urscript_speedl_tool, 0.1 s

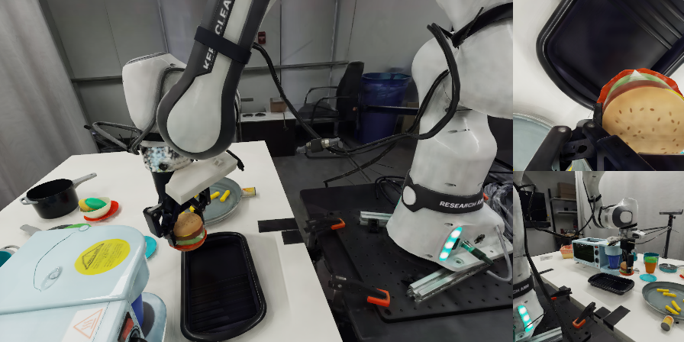R -164 367 414, 1 100 0, -60 1 -80, 72. Camera 461, -2 47 88, 100 4 0

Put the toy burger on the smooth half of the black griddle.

speedl(in_tool([0.044, -0.026, 0.143, -0.02, 0.03, 0.08]), a=5)
rq_move(161)
